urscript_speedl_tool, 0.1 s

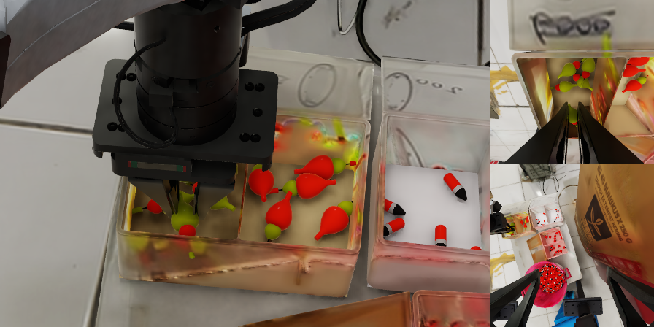R 253 397 213, 15 89 43, 95 -1 -31, 98. L 2 654 445, 2 100 -3, 100 -2 -7, 15. Camera 703, 5 81 58, 100 -6 0

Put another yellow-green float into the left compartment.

speedl(in_tool([0.000, 0.000, 0.000, 0.00, 0.00, 0.00]), a=5) # right
rq_move(0) # right
speedl(in_tool([-0.001, -0.002, 0.026, 0.00, 0.00, 0.00]), a=5) # left
rq_move(228) # left
